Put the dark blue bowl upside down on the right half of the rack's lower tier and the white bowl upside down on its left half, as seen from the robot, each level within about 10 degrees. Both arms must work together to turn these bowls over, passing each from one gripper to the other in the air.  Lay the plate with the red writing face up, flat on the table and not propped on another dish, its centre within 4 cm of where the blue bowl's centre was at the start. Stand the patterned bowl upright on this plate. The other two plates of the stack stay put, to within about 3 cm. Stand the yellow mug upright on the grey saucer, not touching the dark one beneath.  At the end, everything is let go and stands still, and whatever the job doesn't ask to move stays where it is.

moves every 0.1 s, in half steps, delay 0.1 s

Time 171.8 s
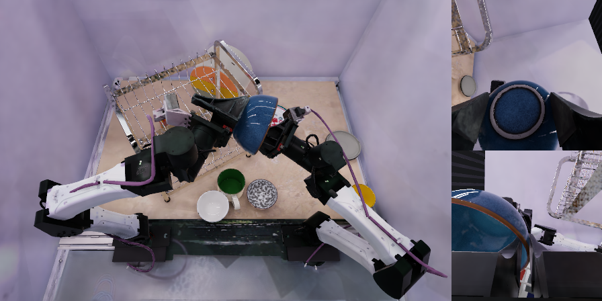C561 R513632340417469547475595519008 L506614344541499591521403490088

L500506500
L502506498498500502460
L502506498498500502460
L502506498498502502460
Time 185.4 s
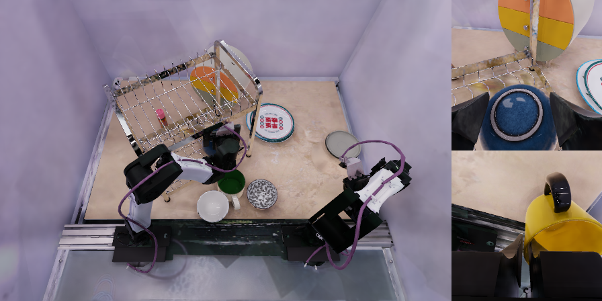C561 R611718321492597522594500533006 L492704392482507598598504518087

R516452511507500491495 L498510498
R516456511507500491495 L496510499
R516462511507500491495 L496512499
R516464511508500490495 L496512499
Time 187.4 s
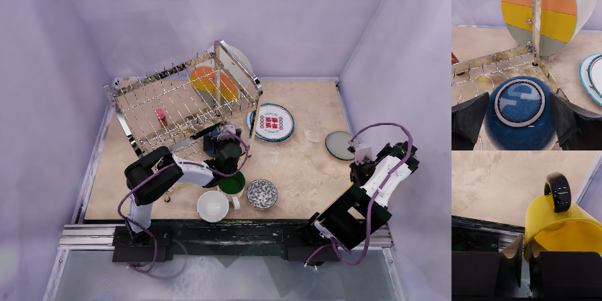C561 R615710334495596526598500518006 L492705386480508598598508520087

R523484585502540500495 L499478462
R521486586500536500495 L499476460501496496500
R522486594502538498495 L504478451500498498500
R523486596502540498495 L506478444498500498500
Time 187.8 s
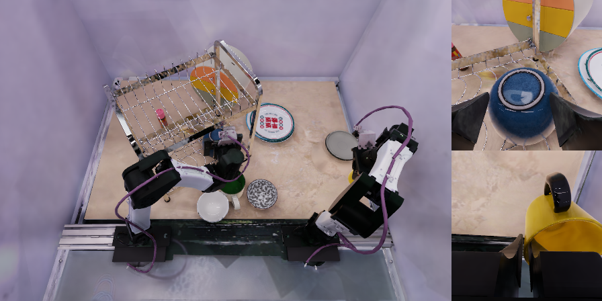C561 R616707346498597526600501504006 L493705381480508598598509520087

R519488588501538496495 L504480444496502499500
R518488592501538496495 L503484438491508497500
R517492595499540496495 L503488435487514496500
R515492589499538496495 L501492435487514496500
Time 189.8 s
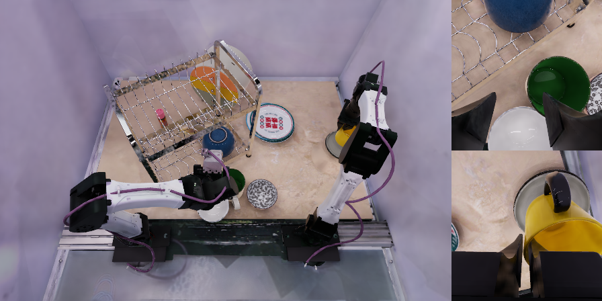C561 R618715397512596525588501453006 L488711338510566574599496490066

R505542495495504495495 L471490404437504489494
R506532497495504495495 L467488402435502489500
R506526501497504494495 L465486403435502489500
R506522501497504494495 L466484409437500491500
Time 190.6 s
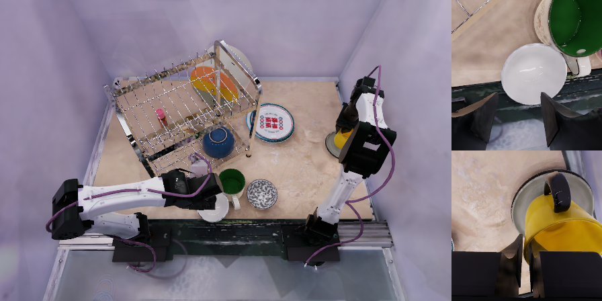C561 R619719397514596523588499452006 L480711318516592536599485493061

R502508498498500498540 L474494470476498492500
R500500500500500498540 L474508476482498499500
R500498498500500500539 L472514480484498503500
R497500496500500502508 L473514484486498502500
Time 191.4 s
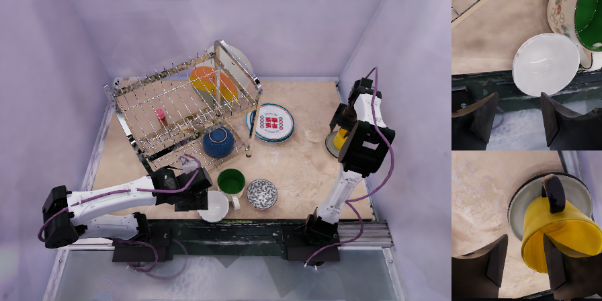C561 R620721397516596522587496451049 L475714316517595527598482500061

R495500495 L492496489
R497500494 L494494491
R497500494 L494496491
R497498496 L494496491
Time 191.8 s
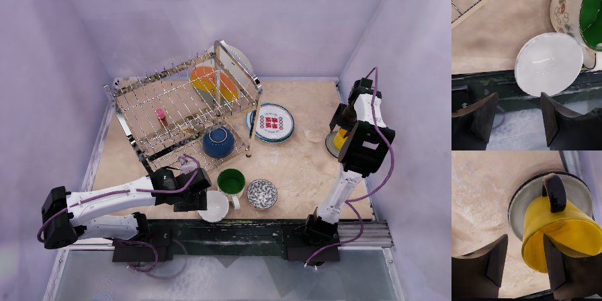C561 R619721397516596522587497451049 L474714315518595527598482500061

L495496493
L495498493
L495500495
L495502497
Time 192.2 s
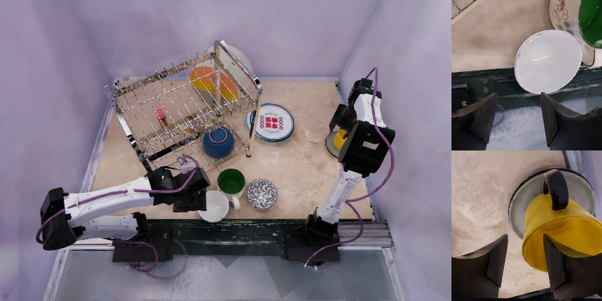C561 R619721396515597521587497452049 L474713314519595525598481500061

R503498504
R503498504
R501498504
R501498504
hold
R502498502
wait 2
R498484498 L512510510501502496500
R497468494 L524522520505504491500
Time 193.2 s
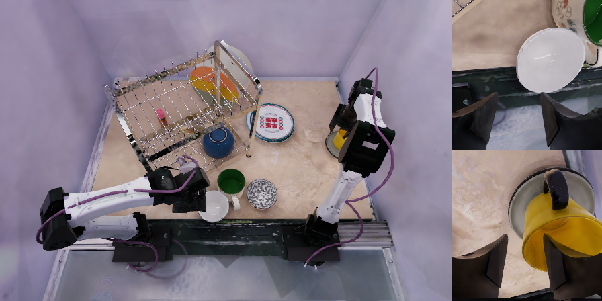C561 R619721396515597521587497451049 L473713314518595525598482500061

R492448489 L527536526505502491500
R492426487 L531542527505502491500
R492414487 L533546525503502493500
R489410486506500497500 L532546523503502493500
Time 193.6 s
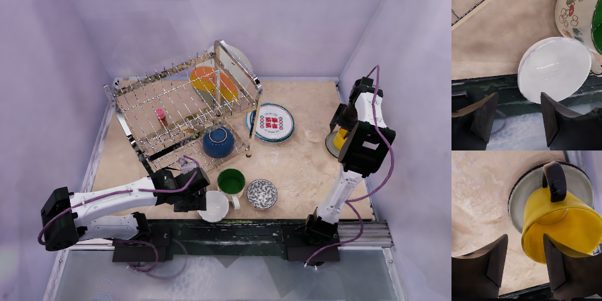C561 R618716395514597520587497451049 L474720317518595525598481500061

R490430488 L523544516501502496500
R492454489 L512542512500500500500
R492472491 L512526508
R493482495 L514514508
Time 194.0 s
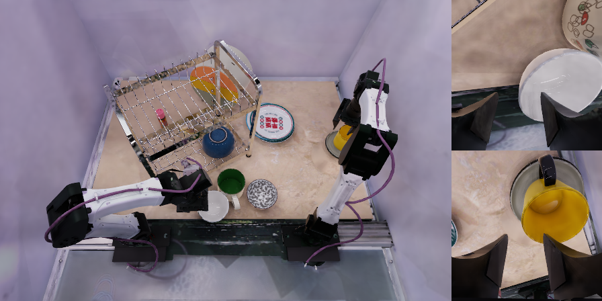C561 R618710394515597521587497451049 L474727318516596524599484500061

R496480499 L515504505
R496482501 L513502506
R496480501 L511502504501500496479
R498482502 L511502504499500496479
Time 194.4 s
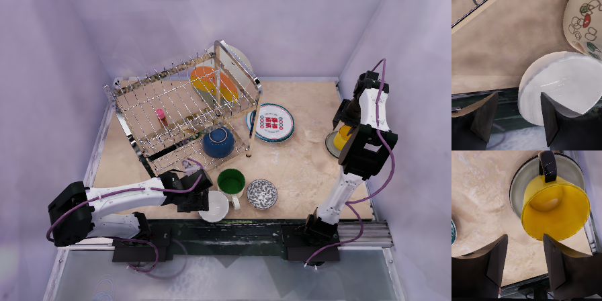C561 R617709393514597520587497451049 L475727318517595525598482500055

R499484504 L509502503500500498484
R501492504 L506502501
hold
R500506500
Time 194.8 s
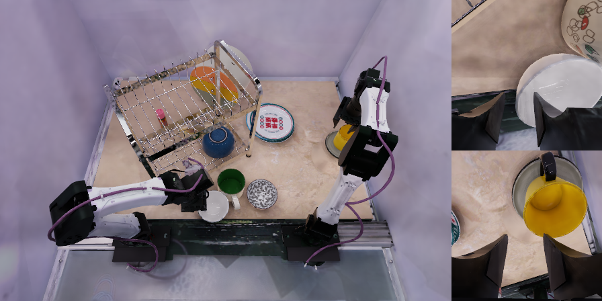C561 R617707394515596523587498451049 L476728319517595525598482500040

R500508498
R500506498 L502498500500500500460
R500506498 L500498500500500500460
R500506498 L500498500500500500473
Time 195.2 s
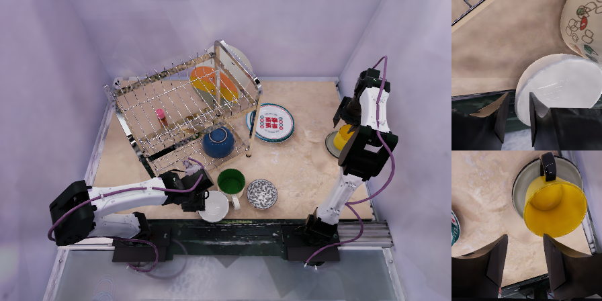C561 R617707394515596523587498451049 L476727319518595525598481500007

R500506498 L498498498500502500494
R500506498 L498500498500502502494
R500506498 L498500498500502502494
R500506498 L495480497
R500506498 L491464497
R500506498 L491456495
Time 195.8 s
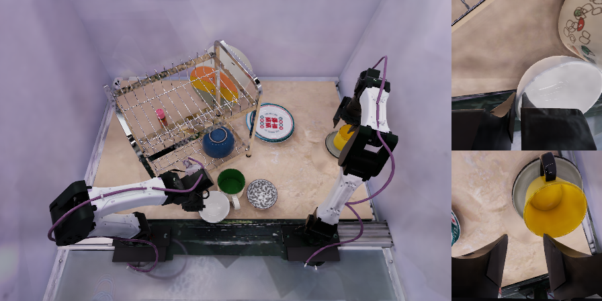C561 R617707394515596523587498451049 L475727319517595524598482500007

R500506498 L496448499
R500506498 L507444503503500493494
R500506500 L512444508505498491494
R500506498 L514448508504498489494
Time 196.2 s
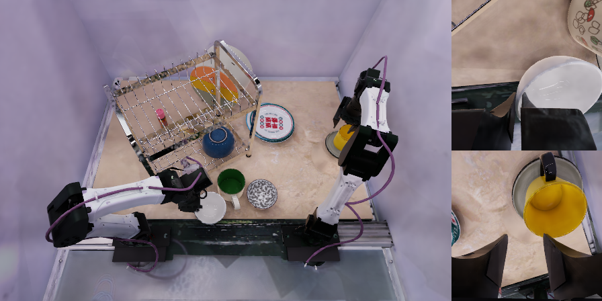C561 R617707394515596523587498451049 L473723317514596523599486499007

R500506500 L513450506504498489494
R500506500 L515454505504500489494
L515452505504500489494
L517454507504500489494
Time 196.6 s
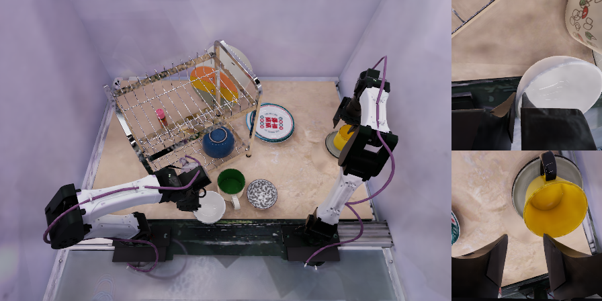C561 R617707393515596522587498451049 L472720317513597522599486499007

L517460507506498489494
L519466507506498489494
L520470509506498489494
L518470511506498489494
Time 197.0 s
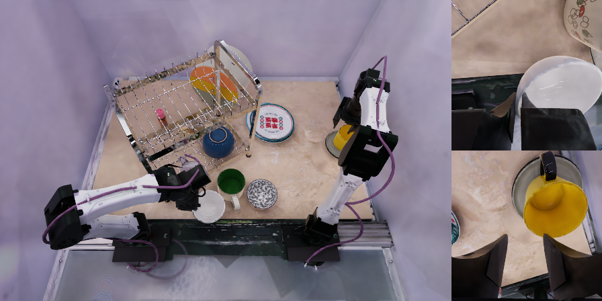C561 R617707393515596522587498451049 L472719317513597522599487499007

L520470511506498487494
L522470512506498487494
L520474511506498487494
L516482507505498491494
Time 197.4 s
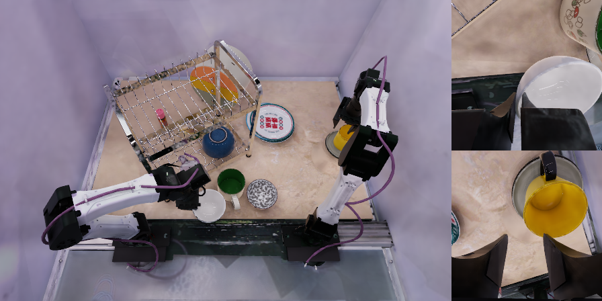C561 R617707393515596522587498451049 L473716317516596524599483499007

L509494503
L505500503
L505500503
L505500503
L504500501
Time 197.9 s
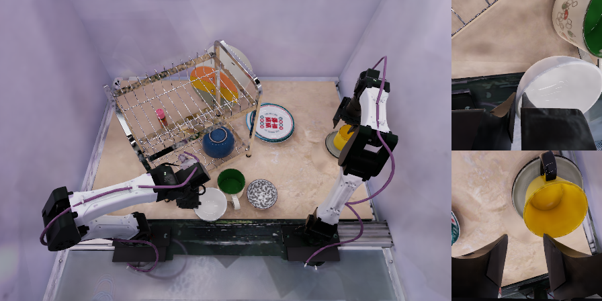C561 R617707393515596522587498451049 L474715318517595524598482499007

L505500503
L505500503
hold
hold
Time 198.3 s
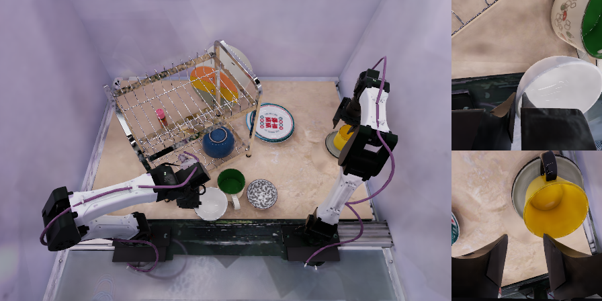C561 R617707393515596522587498451049 L474715318518595525598481500007

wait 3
R479490494506502509500 L497490494505500495494
R459482489509506519500 L496478489510500488494
R435472477513508526500 L504460485516502477494
R418454470518510531500 L510452486523502468494
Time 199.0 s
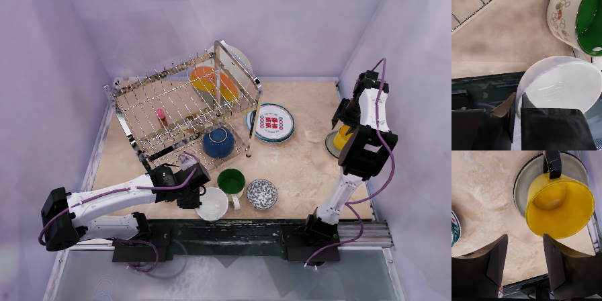C561 R614710392510597520586502449049 L476712317524593528597476498007

R407434468524510534500 L519456493524502463494
R403428468527510536500 L528466499526500463494
R425442479523508528500 L523488504520498474494
R423454475519508529500 L535492512520498474494
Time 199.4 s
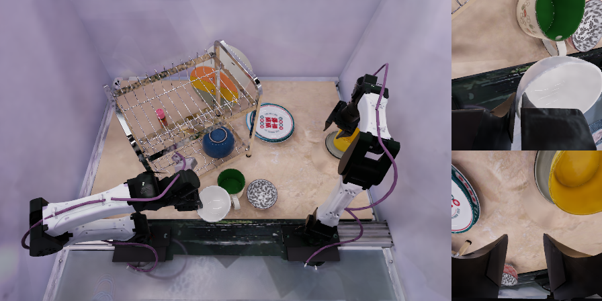C561 R602703386497596528582519446049 L479703315543583537590458491007

R418462472518508531500 L548488520523496470494
R431470476515506528500 L542490521520496474494
R424460473517506529508 L553484523523496468494
R423456475520508533508 L560478530526496463494
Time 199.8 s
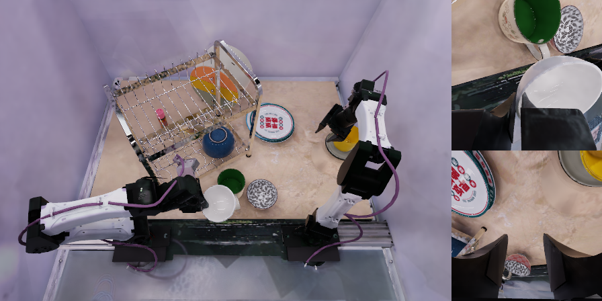C561 R593702383487594532577530443051 L485701316551575542585450487007

R435464479517506527506 L549484526523496468494
R426462472518506531506 L556476531524496465494
R423460475518506533505 L563466536528494461494
R410464463519506539509 L572462542531494456494
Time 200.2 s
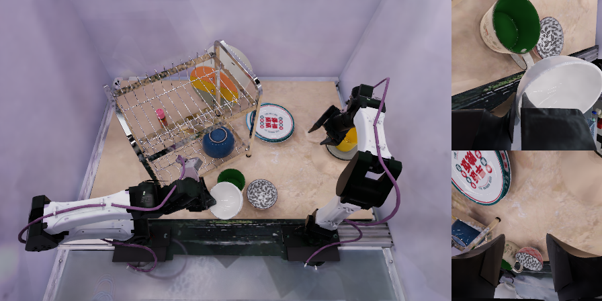C561 R583700378476590537570542442061 L492699318560564549578440483007

R404458460520506543506 L575462546533494454494
R404454462522506545510 L573458548534492453494
R404452464520506545506 L570450551534490451494
R406454464520506547509 L565440549536490449494
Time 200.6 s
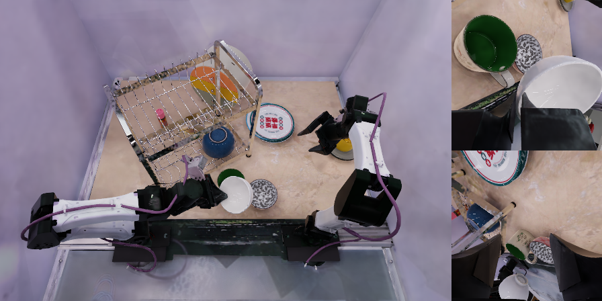C561 R571697371463582544558557442071 L501698323568548556568431477007

R410456461518506548506 L564432550536488449494
R414456460518506548509 L557430549536488449494
R416452460518504548506 L551428548535488447494
R420450459516502548509 L543428547535488447494
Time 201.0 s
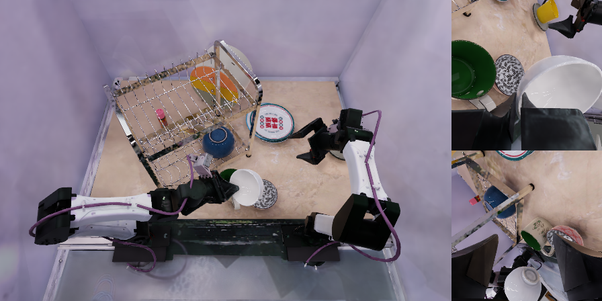C561 R559693364450571550543570444081 L511693329572528563557424469007

R422450459517502550506 L538426544533488447494
R430454457515500548505 L532428543532488450494
R438458458513498542500 L526430542530488452494
R454462467512496534500 L514436534525488459494
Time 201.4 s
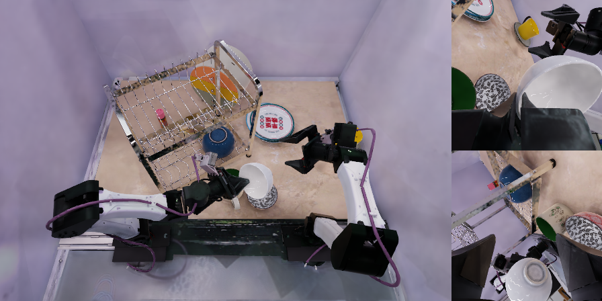C561 R549690357439557555527580446087 L518690334573510567546419462007

R463466474511496529500 L507450531522490466494
R469472475510496525500 L504458526520490472494
R471478475508494521500 L503468526516492477494
R476480480507494517500 L497472519513492481494
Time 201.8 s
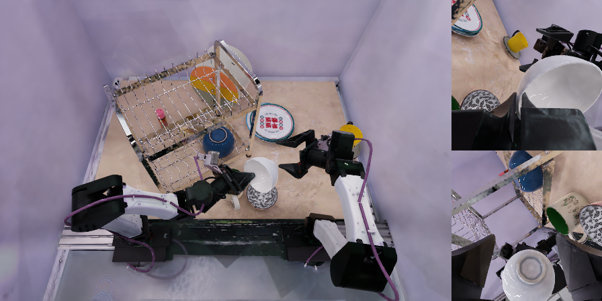C561 R545688354434549557518584449087 L522689337572500570540419458007

R481482485506494513500 L495470517511494484494
R485488486506494511500 L495468515509494484494
R485492484508494509500 L496474515510496486494
R487490482507492507500 L499482516508496488494
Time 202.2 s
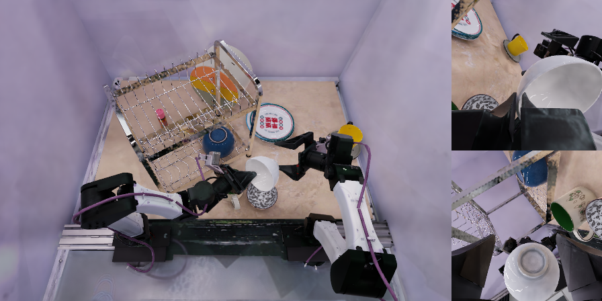C561 R543687352432546557515585449087 L523690338571498571540419458007

R485490482507492507500 L501482516508496488494
R487490486507492507500 L500474512508496488494
R490492488507494505500 L497466509508498486494
R492492489505494505500 L497458507509498484494
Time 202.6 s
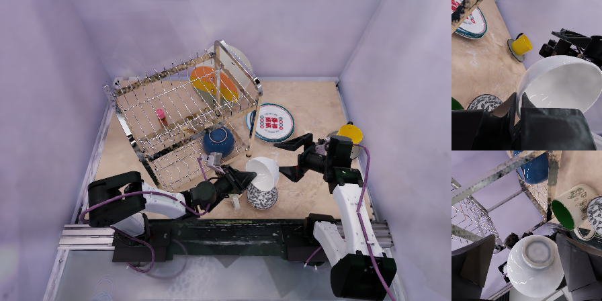C561 R543687351431545557514585450087 L523693339570499571542419458007

R492490491507494505500 L495456507509498484494
R492492491505494503500 L495456507509498484494
R492492491505494503500 L495460507508498486494
R495494493505494503500 L497464507506498487494
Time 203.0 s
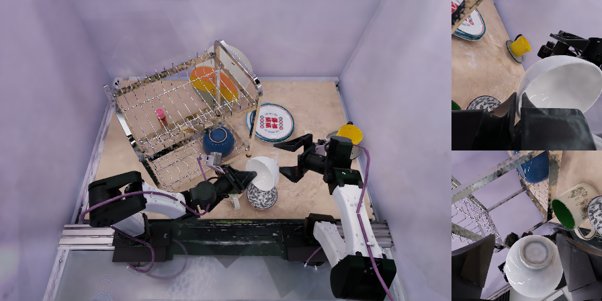C561 R542686351431544557514586451087 L523691340570497571540419457007

R495496495505496503500 L497470505504498489494
L498476500505500491494
L498484500
L498490500
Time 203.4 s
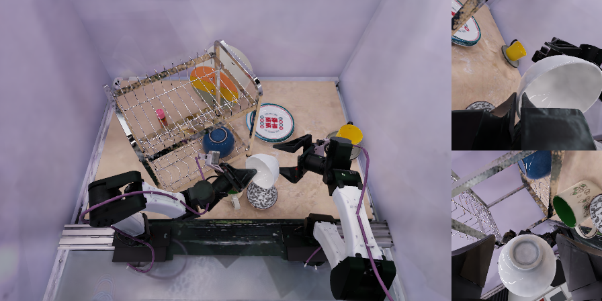C561 R541686350429542556514587453087 L523688340569492572537418455007

hold
hold
hold
hold
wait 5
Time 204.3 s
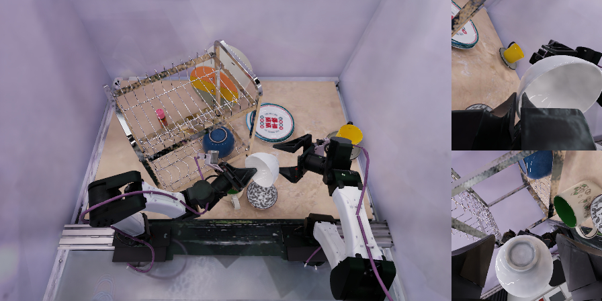C561 R541686350429542556514587453087 L523687341569491572536418455007

L500506500
L500506500
L500506500
R494496499 L500508500
R486492498502500498500 L500506500
R481490493 L500504500
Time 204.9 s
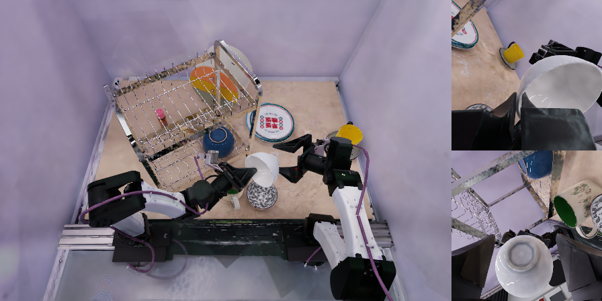C561 R541685350428542555514587452087 L523687341569491572536418455007

R480488491 L500504500
R489490496
R491494497
R493498497
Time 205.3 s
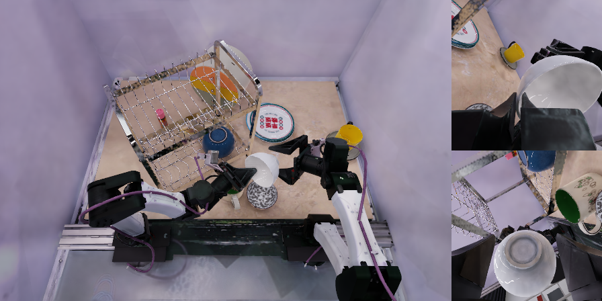C561 R537684347427541555515588454087 L523687341569491572536418455007

R493498497
R493500497
R495502497
R498504498
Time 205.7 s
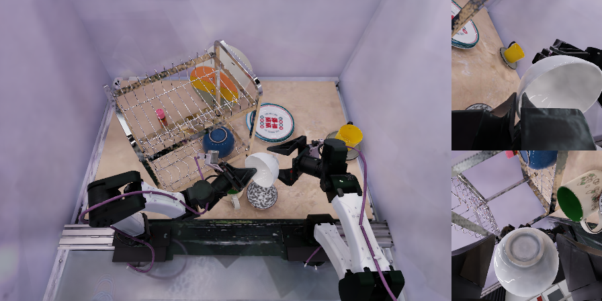C561 R536683346427541555515588454087 L523687341569491572536418455007

R500506502
R503506504
R503508504
R503508504
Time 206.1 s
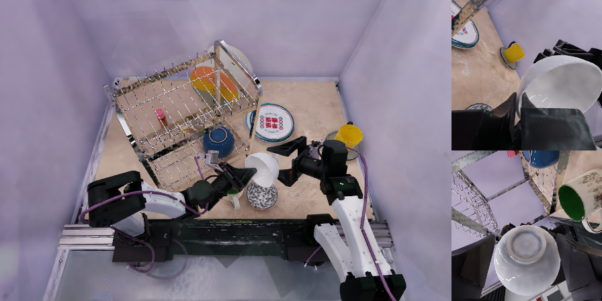C561 R536682345428540556514588455087 L523687341569491572536418455007

R501508504
R500506502500502498460
R500504502500500498460
R502500502500500500460
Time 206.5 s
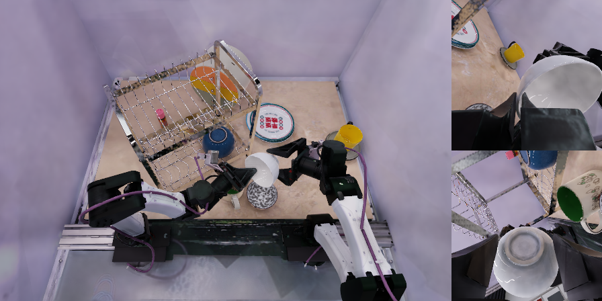C561 R536683346429541557514588454052 L523688341569492572537419455007

R500502500500498500460
R500502500500498500460
R500502498500498500460
hold
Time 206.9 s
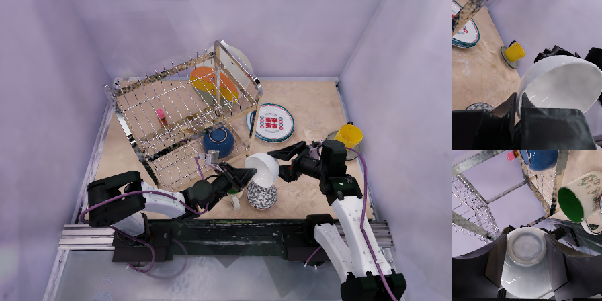C561 R536683346429541557514588454052 L523688341569492572537419455007

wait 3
L500498500500500500529
L500498498500500500530
L500498500500500500526
R498490498 L500512500
R498482500 L502518500497500509500
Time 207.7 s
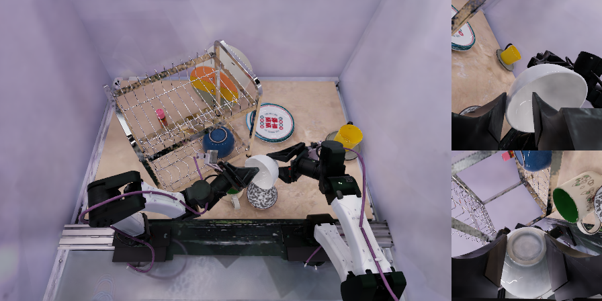C561 R536685346429543556516587453052 L523685341569488572534418454036

R498482500 L502516500497500509500
R498484500 L500516500497500509500
R498484500 L479518485497494507500
R498486502 L457518473499490506500
R498486502 L437522452501490508500
